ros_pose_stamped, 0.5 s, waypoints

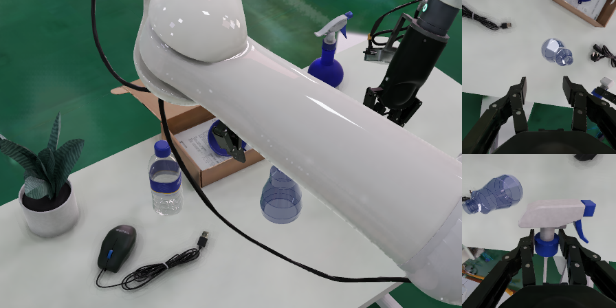R 392 -166 159, 0 44 -90, -32 -85 -42, 36. L 442 93 275, 6 -24 -97, 32 -91 24, 54. Camera -162 590 1050, 56 -42 -72, -61 -79 0
right_pose: {position: {x: 0.3922, y: -0.1664, z: 0.1586}, orientation: {x: -0.961, y: 0.158, z: 0.037, w: 0.224}}
right_gripper: {position: 0.0358}
left_pose: {position: {x: 0.4423, y: 0.0933, z: 0.2754}, orientation: {x: 0.978, y: 0.166, z: 0.010, w: 0.122}}
left_gripper: {position: 0.0540}

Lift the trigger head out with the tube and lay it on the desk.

right_pose: {position: {x: 0.3632, y: -0.2084, z: 0.0777}, orientation: {x: -0.917, y: 0.380, z: 0.113, w: 0.039}}
right_gripper: {position: 0.0000}
left_gripper: {position: 0.0547}
